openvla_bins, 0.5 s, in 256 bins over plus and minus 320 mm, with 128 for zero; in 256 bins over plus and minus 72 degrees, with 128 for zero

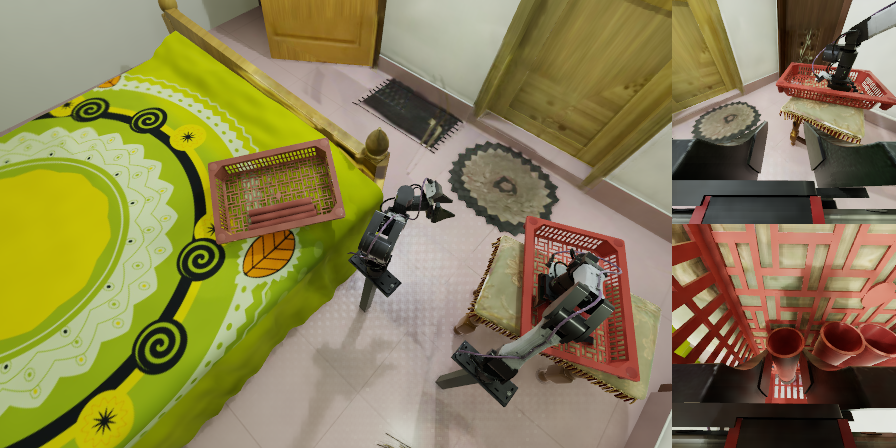R 743 292 1183, -3 50 87, 96 27 -12, 39. L 413 -60 1185, 99 -3 -11, -3 87 -49, 56. Camera 1220, 0 -49 -87

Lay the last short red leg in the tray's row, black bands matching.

128 128 128 128 127 128 159 128 128 128 128 128 128 164
